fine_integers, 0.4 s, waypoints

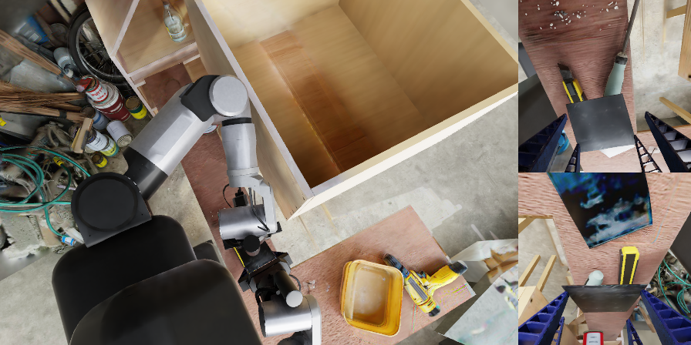R 187 8 71, -2 36 -93, -100 -4 0, 94. L 197 79 84, -1 -3 -100, 99 -15 -1, 103. Camera 188 19 985, 13 26 -96, 90 -44 0
18650,828,7088,-20700,19804,3880,9368,19709,7853,8450,23682,20440,-363,10269

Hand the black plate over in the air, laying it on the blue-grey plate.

20026,-8518,4621,-24004,15946,4885,6834,21915,9814,6366,25916,17825,32,10340
